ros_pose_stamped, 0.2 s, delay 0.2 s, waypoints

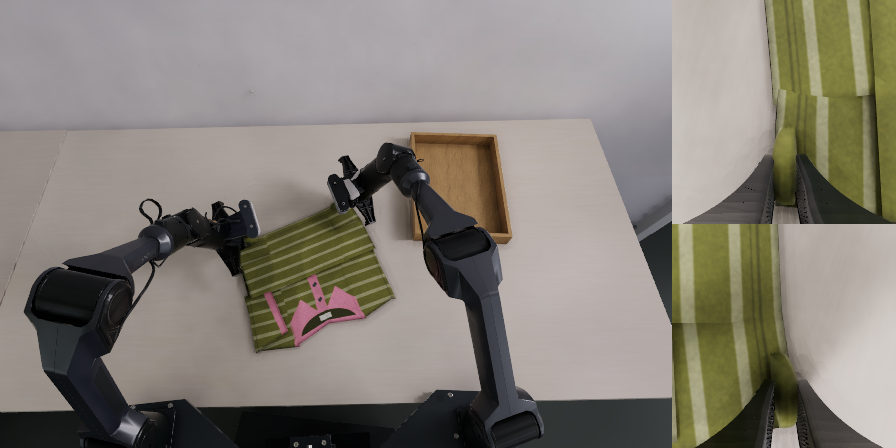R 495 -58 19, 11 46 -88, 89 35 29, 12. L 393 169 21, 30 -27 -92, -93 -31 -21, 12. Camera -13 -45 887, 46 0 -89, -2 -100 -1
right_pose: {position: {x: 0.4949, y: -0.0577, z: 0.0193}, orientation: {x: -0.523, y: -0.816, z: -0.232, w: 0.083}}
right_gripper: {position: 0.0125}
left_pose: {position: {x: 0.3933, y: 0.1686, z: 0.0211}, orientation: {x: 0.782, y: -0.588, z: 0.205, w: 0.018}}
left_gripper: {position: 0.0116}

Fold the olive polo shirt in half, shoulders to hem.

right_pose: {position: {x: 0.4947, y: -0.0677, z: 0.0993}, orientation: {x: -0.534, y: -0.805, z: -0.255, w: 0.046}}
right_gripper: {position: 0.0000}
left_pose: {position: {x: 0.4133, y: 0.1682, z: 0.1111}, orientation: {x: 0.757, y: -0.613, z: 0.225, w: -0.007}}
left_gripper: {position: 0.0000}
